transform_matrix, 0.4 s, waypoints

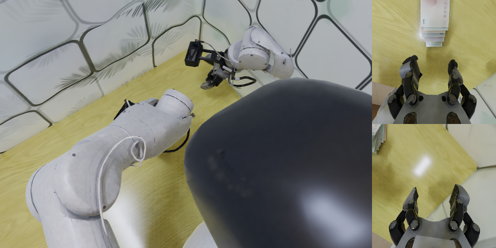R 509 -250 97, 38 34 -86, 67 -74 0, 83. L 420 -11 98, 21 11 -97, 46 -89 0, 69. Camera 114 87 1049, 29 -19 -94, -55 -84 0
right matrix: 0.640 0.669 0.379 0.509 0.579 -0.743 0.336 -0.250 0.506 0.004 -0.862 0.097; gripper: 0.083
left matrix: 0.863 0.460 0.210 0.420 0.447 -0.888 0.109 -0.011 0.237 0.000 -0.972 0.098; gripper: 0.069

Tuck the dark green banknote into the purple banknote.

right matrix: 0.640 0.669 0.378 0.509 0.578 -0.743 0.336 -0.250 0.506 0.003 -0.863 0.097; gripper: 0.084
left matrix: 0.864 0.454 0.219 0.422 0.441 -0.891 0.110 -0.011 0.245 0.001 -0.970 0.103
